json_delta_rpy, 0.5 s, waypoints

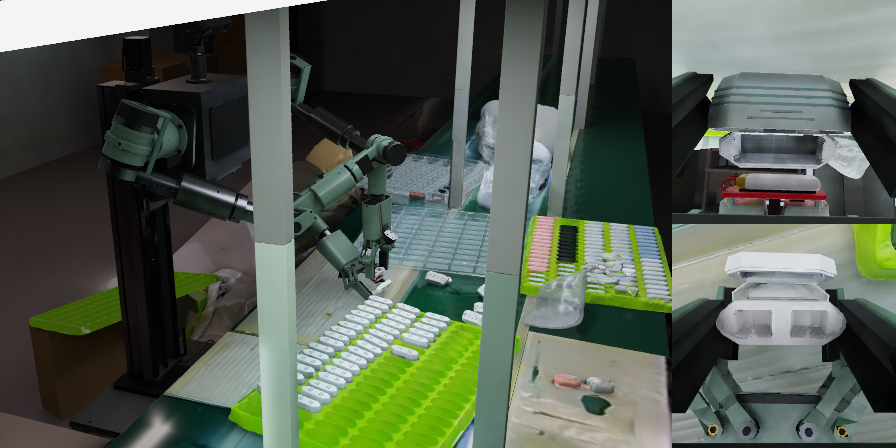R 433 19 72, 1 1 -100, -25 -97 -1, 54. L 432 21 12, 78 -21 -59, 26 97 0, 64. Camera 938 -1677 846, -32 88 -34, 94 34 0

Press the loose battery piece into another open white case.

{"right": {"position": {"x": 1.2, "y": 2.6, "z": -10.0}, "rotation": {"roll": 0.4, "pitch": 2.2, "yaw": -0.8}, "grip": 0.60}, "left": {"rotation": {"roll": -0.1, "pitch": 0.5, "yaw": 0.5}, "grip": 0.79}}
